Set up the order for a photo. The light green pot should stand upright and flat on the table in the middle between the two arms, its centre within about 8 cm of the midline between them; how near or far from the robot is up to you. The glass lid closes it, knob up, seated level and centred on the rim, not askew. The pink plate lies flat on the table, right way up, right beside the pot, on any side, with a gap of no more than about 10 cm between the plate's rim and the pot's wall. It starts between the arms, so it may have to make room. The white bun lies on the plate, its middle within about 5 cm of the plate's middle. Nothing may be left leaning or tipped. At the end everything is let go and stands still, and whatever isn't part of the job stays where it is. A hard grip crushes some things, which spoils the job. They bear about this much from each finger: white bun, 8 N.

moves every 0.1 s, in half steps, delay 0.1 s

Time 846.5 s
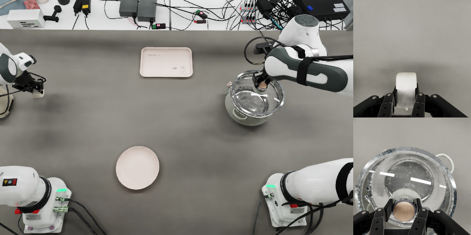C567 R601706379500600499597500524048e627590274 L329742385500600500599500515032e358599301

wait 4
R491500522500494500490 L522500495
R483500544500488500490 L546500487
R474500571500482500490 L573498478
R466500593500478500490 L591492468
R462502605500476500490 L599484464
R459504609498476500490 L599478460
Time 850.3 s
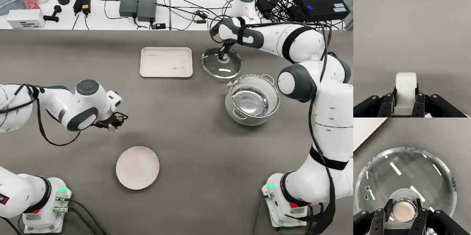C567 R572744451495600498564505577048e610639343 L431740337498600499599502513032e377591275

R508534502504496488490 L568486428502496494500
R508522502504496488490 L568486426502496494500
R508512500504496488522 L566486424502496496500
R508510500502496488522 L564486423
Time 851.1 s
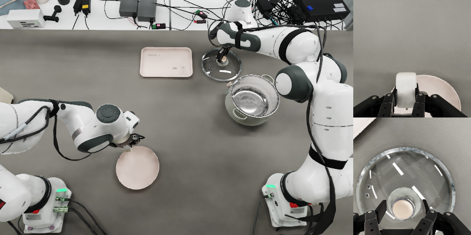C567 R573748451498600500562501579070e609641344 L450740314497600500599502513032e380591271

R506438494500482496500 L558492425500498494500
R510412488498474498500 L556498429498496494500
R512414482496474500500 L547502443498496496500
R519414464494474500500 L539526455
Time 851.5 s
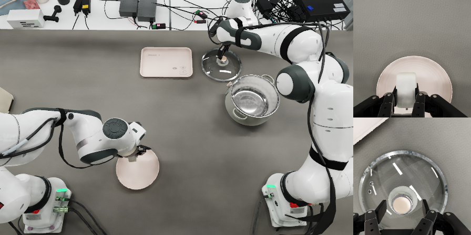C567 R572741453500600502555498583070e609637342 L457740303498600501599502513032e382591269

R527420451494474500500 L535548463
R527444449494480500500 L531552475
R536454433492480502500 L524564481494500496500
R540460421492478502500 L520568488494500496500
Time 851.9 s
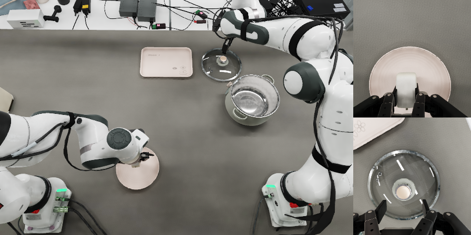C567 R575729451501600503546497589070e611629338 L460744298499600502599501514032e385593272

R546462409492474502478 L518564496
R550460403494472502478 L516560500
R552464401496472502479 L516542500
R554468397498474502494 L516526498
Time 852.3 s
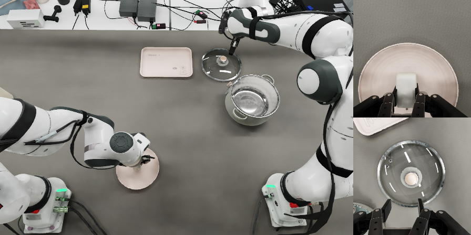C567 R581723442501600500536499593051e615620332 L460753297499600501599501514032e391596281

R554480395498474502500 L516512500498498498522
R555488393498472502500 L514504500500498498522
R555498393498472502500 L512500502500500498522
R552504395498472504500 L510500502500500498510
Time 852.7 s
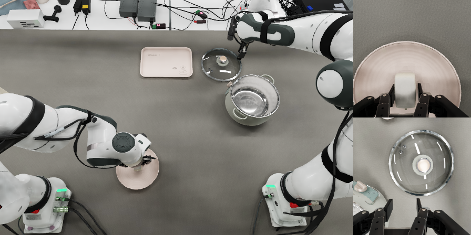C567 R588719431502600500524500597049e619609323 L461755297499600500599501514049e393597284

R552508395500472504500 L508484502
R550510397500474504500 L506468502
R548512397500474504500 L502442500
R546510397498474506500 L496414500
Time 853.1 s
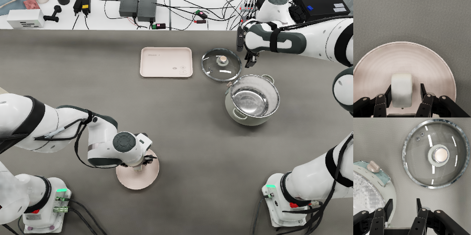C567 R596721419502600500511499599049e622603314 L463754297500600499599500515054e393597283

R532506421498482506500 L490396504
R515500444498490506500 L484392508
R501496466500496508500 L480402508506502502500
R491496478500498508500 L478432503
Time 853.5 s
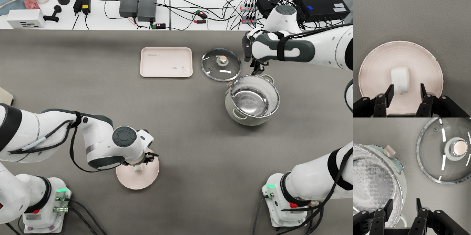C567 R602722410503600500502500600049e624599307 L465743297500600499599500515054e387593274

R490498484500498508500 L478446499
R492498484498500508500 L480460496
R496498486498500506500 L480464492
R500496490 L482466492
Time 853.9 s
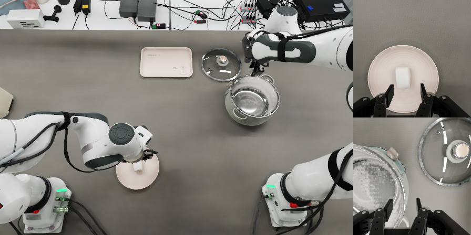C567 R601722409501600500501500600049e624598306 L464735298500600501599500515054e381591266

R500496494 L484464490
L486464490
L488464492
L488466492
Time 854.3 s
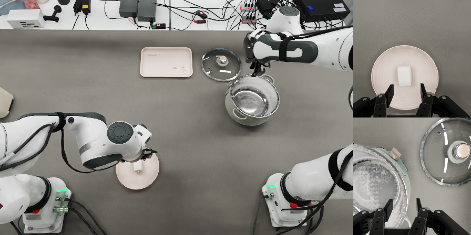C567 R602721408500600500501500600049e625597305 L463732298500600501599500516054e379591263

L490470492
L490476492
L490482492
L490484492
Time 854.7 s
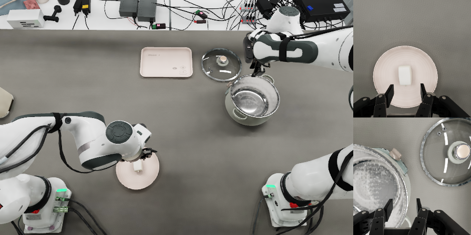C567 R601721408500600500501500600049e625597305 L463730298500600502599500515054e377591261

L490486490
L490488494
L492490496
L494496498
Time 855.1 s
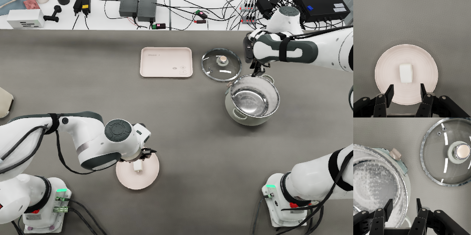C567 R601721408500600500501500600049e625597305 L463728298500600500599500515054e376590260

L494500498
L494504498
L496506498
L498504500
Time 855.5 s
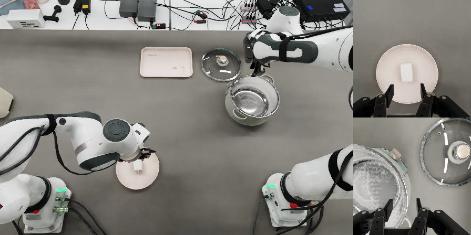C567 R601721408500600500501500600049e625597305 L462727297500600500599500514054e375590258

hold
hold
hold
hold
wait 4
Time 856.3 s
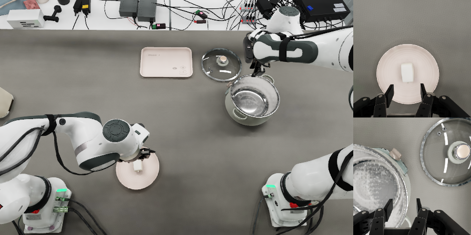C567 R601721408500600500501500600049e625597305 L462728297500600500599500515054e375590258

hold
R500524500 L484496518
R500546498 L467488533
R502574498 L449480553
R502592498 L434472566
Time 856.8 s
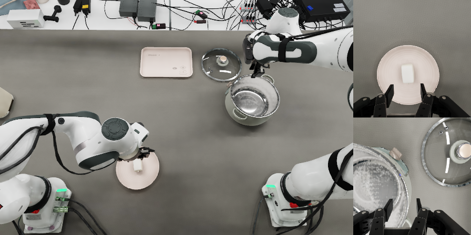C567 R601724407500600498501502600049e625598307 L461727299500600500599500514054e374590258

R504592496 L426468570
R504584494 L424466570
R504568496504498496500 L424466566
R506556498506498496500 L424468564
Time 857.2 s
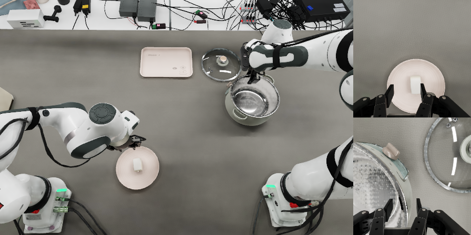C567 R601738407498600497502503600049e625602313 L452724310501600500599499514054e370590255

R506534500506498496500 L425468562
R506518498506498494500 L424470564
R506504498506498494460 L424470564
R506498498506498494460 L424470566
